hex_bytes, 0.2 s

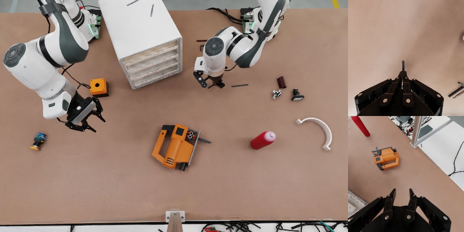R -298 753 236, 30 93 -23, -60 0 -80, 45. L 209 962 527, 19 98 11, -52 0 85, 6. Camera 1010, -1 94 34, 100 1 0

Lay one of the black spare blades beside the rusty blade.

8008008008008008007EF8008017F5800800800FFF
